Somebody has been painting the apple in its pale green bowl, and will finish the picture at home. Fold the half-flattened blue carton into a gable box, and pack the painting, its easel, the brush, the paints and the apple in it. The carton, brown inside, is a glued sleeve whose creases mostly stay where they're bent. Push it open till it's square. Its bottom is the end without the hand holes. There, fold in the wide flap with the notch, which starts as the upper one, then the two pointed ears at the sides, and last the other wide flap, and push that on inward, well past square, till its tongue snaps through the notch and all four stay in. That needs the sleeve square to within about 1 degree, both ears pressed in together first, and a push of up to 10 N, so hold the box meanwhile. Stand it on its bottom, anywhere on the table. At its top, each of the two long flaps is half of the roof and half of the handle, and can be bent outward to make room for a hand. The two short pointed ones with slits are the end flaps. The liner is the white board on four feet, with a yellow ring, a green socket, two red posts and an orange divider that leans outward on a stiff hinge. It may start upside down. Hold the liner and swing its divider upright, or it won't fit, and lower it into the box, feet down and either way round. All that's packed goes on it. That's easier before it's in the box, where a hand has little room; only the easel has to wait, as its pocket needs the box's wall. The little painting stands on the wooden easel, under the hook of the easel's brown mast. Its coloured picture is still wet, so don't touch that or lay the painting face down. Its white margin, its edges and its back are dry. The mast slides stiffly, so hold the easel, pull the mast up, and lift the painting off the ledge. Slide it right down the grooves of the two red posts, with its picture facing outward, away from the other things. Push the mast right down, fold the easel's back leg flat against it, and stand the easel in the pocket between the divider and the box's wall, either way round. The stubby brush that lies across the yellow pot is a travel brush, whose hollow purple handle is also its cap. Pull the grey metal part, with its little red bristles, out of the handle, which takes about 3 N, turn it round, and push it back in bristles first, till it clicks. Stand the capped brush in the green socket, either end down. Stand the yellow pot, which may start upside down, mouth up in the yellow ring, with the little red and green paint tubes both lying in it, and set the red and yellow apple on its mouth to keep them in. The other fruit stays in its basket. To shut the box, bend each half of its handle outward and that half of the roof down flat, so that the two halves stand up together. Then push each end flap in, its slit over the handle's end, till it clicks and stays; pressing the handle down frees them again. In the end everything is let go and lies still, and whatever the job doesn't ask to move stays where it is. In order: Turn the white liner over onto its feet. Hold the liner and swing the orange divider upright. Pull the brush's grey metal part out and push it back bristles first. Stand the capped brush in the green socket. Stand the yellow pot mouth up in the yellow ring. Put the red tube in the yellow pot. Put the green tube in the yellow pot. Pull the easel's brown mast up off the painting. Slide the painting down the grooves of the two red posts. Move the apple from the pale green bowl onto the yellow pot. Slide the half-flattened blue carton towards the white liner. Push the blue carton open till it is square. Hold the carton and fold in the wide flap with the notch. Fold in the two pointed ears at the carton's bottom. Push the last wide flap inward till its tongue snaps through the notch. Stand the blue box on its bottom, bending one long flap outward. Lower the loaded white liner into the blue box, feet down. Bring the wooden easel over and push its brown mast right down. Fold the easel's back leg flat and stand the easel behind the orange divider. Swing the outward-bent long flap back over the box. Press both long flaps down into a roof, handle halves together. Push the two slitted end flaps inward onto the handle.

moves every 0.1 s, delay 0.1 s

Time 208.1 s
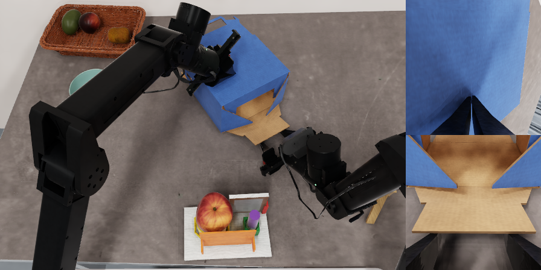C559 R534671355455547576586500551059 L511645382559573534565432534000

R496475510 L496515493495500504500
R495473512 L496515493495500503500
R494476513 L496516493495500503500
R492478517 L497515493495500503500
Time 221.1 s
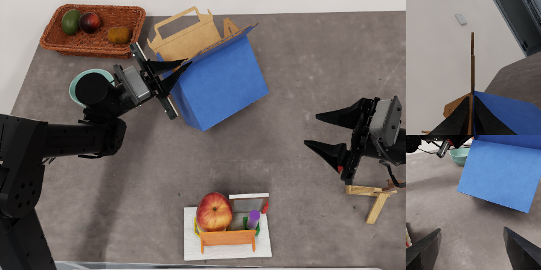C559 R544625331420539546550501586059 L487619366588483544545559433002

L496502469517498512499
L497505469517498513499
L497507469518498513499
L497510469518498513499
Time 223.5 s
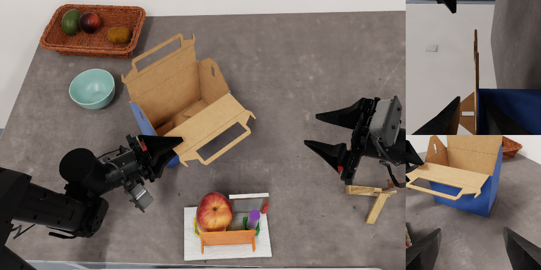C559 R544625331420539546550501586059 L482637333590498544502600500022

L499502498497500500500
L499503498497500500500
L499503499497500500500
L499503499
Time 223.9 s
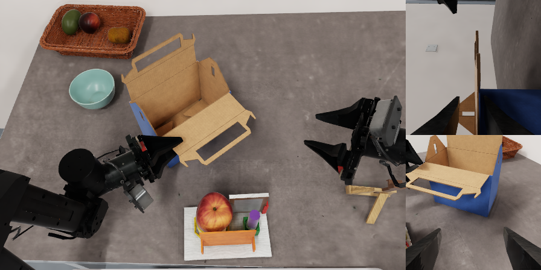C559 R544625331420539546550501586059 L482638332590498544502600499022

hold
hold
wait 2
L489500495
L479500490
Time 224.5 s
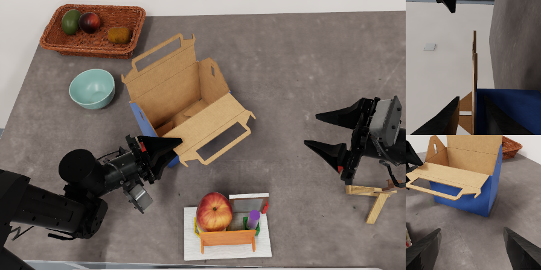C559 R544625331420539546550501586059 L481639332590499544502600497022

L472499485499500500500
L470498481499501499500
L484499480490502498500
L499498481482503497500
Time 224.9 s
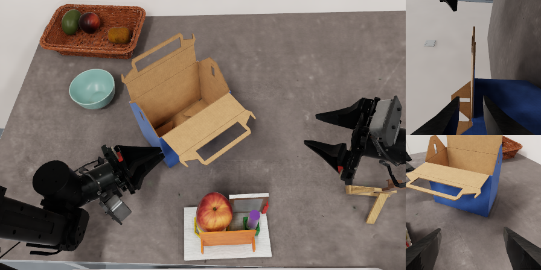C559 R544625331420539546550501586059 L471638326589500545503600493022

L509501481473502497500
L513505480467502497500
L516506478461500499500
L518505476457499502500
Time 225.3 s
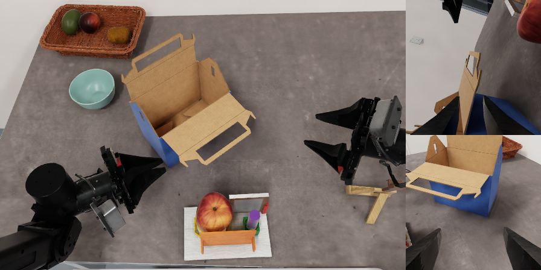C559 R544625331420539546550501586059 L475636317591511540506591459022

L519505473455498506500
L519507472454497509500
L519506470456495513500
L518505469458493516500
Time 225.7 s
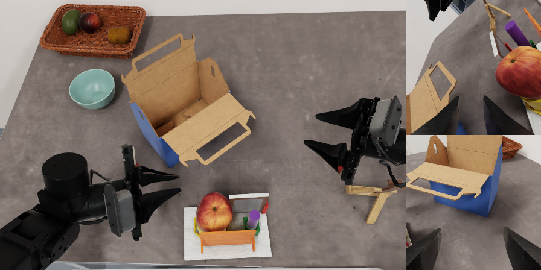C559 R544625331420539546550501586059 L483637307588539527500557418022

L519503468462492520500
L519503468465491524500
L517501470472491525500
L514501473478491524500
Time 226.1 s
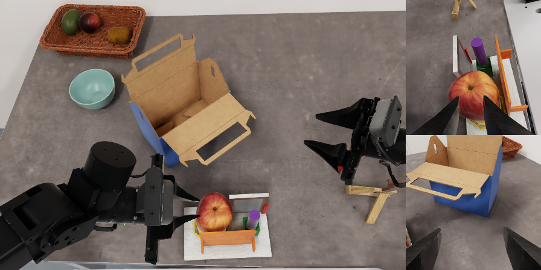C559 R544625331420539546550501586059 L492637295570571510498516401022

L510500479485492520500
L508499485490494516500
L503499493495497508500
L501498498499499502500
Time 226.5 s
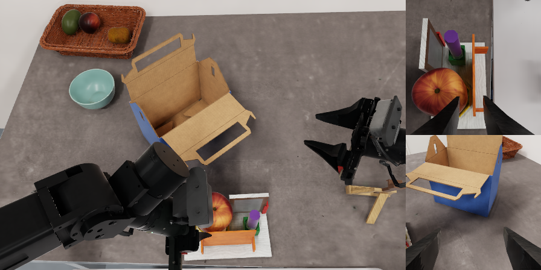C559 R544625331420539546550501586059 L494638288552585501504499400022

L501497500
L502496501
L503496501
L503496501
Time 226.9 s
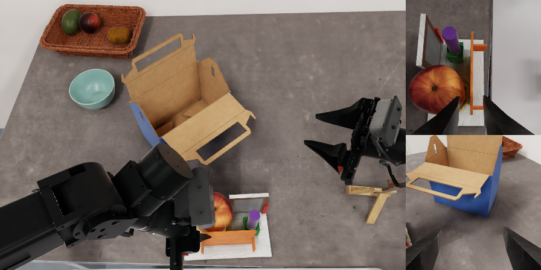C559 R544625331420539546550501586059 L494638288552586502505499400022

L502497501
L502498500
L501498500
L501498501
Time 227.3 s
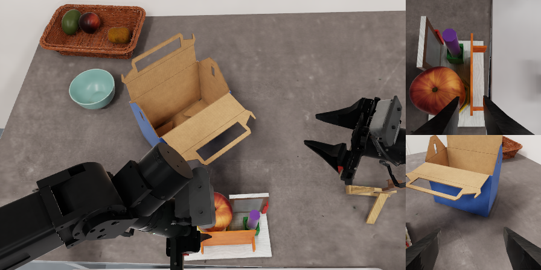C559 R544625331420539546550501586059 L495638288552585502504499400022

hold
hold
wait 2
L506508500
L511515500
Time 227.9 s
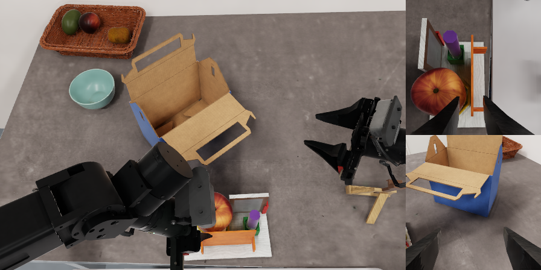C559 R544625331420539546550501586059 L495637289553585502504500400022

L512518499
L506512500
L505508500
L505509500
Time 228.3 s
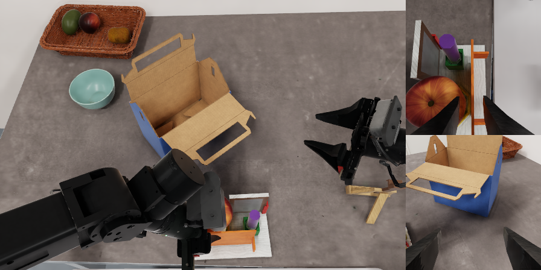C559 R544625331420539546550501586059 L499642289553585502504501400022

L505511499
L504510499
L504509499
L504509499
